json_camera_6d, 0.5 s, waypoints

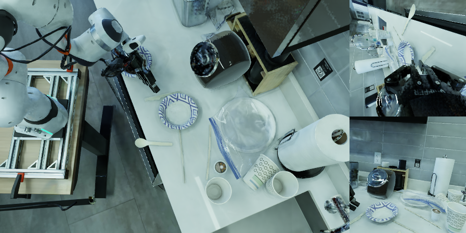R -77 -108 1091, 57 74 36, -39 -14 91, 21. Camera 1071, 0 -30 -95
{"arm": {"position": [-0.077, -0.108, 1.091], "rotation": [-0.723, 0.659, -0.209, -0.393, -0.144, 0.908], "gripper": 0.021}}

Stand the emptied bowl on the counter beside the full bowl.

{"arm": {"position": [-0.068, -0.108, 1.087], "rotation": [-0.722, 0.660, -0.207, -0.378, -0.126, 0.917], "gripper": 0.021}}
